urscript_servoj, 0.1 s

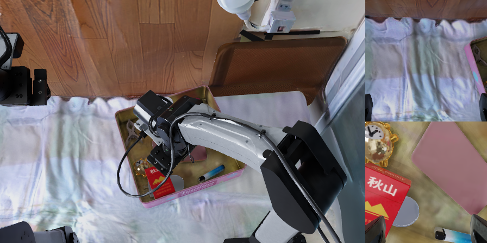R joints 45 92 64 -53 4 -1, 228 -19 98, 16 6 -99, 72 -69 8, 77. L joints 13 77 99 -84 5 12, 275 278 325, 48 2 -88, 1 -100 -2, 98. Camera -116 -23 823, 53 -3 -85, -5 -100 0
servoj([0.7837, 1.6050, 1.1198, -0.9337, 0.0724, -0.0261]) # right
rq_move(55) # right
servoj([0.2277, 1.3423, 1.7292, -1.4673, 0.0866, 0.2085]) # left
rq_move(0) # left

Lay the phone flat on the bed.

servoj([0.7036, 1.6657, 1.2213, -0.9931, 0.0060, -0.3653]) # right
rq_move(44) # right
